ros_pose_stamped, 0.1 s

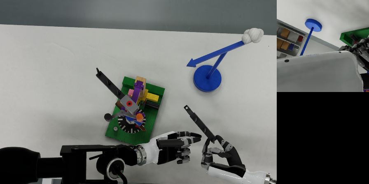R 316 -185 184, 85 15 -51, -35 88 -33, 17, tips -42 133 182, -43 172 195, -48 131 147, -67 136 137, -87 143 129. L 316 -149 178, 26 -89 38, 37 -27 -89, 24, tips 18 112 196, 17 171 199, 28 130 154, 49 134 148, 71 139 144. Camera 195 9 956, 30 2 -96, 6 -100 0
right_pose: {position: {x: 0.3160, y: -0.1850, z: 0.1835}, orientation: {x: -0.243, y: 0.835, z: -0.052, w: 0.491}}
right_gripper: {position: 0.0169}
right_thumb: {thumb_x: -0.0416, thumb_y: 0.1332, thumb_z: 0.1822}
right_index: {index_x: -0.0427, index_y: 0.1724, index_z: 0.1951}
right_middle: {middle_x: -0.0476, middle_y: 0.1312, middle_z: 0.1472}
right_ring: {ring_x: -0.0674, ring_y: 0.1356, ring_z: 0.1371}
right_little: {little_x: -0.0873, little_y: 0.1431, little_z: 0.1295}
left_pose: {position: {x: 0.3158, y: -0.1495, z: 0.1784}, orientation: {x: -0.003, y: 0.558, z: -0.796, w: 0.233}}
left_gripper: {position: 0.0240}
left_thumb: {thumb_x: 0.0177, thumb_y: 0.1119, thumb_z: 0.1956}
left_index: {index_x: 0.0165, index_y: 0.1712, index_z: 0.1994}
left_middle: {middle_x: 0.0276, middle_y: 0.1296, middle_z: 0.1540}
left_ring: {ring_x: 0.0491, ring_y: 0.1336, ring_z: 0.1484}
left_little: {little_x: 0.0707, little_y: 0.1388, little_z: 0.1444}

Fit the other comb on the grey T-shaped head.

right_pose: {position: {x: 0.3160, y: -0.1852, z: 0.1834}, orientation: {x: -0.244, y: 0.835, z: -0.052, w: 0.491}}
right_gripper: {position: 0.0000}
right_thumb: {thumb_x: -0.0416, thumb_y: 0.1331, thumb_z: 0.1822}
right_index: {index_x: -0.0427, index_y: 0.1722, index_z: 0.1951}
left_pose: {position: {x: 0.3185, y: -0.1545, z: 0.1785}, orientation: {x: 0.001, y: 0.558, z: -0.797, w: 0.231}}
left_gripper: {position: 0.0302}
left_index: {index_x: 0.0166, index_y: 0.1704, index_z: 0.1993}
left_middle: {middle_x: 0.0276, middle_y: 0.1296, middle_z: 0.1539}
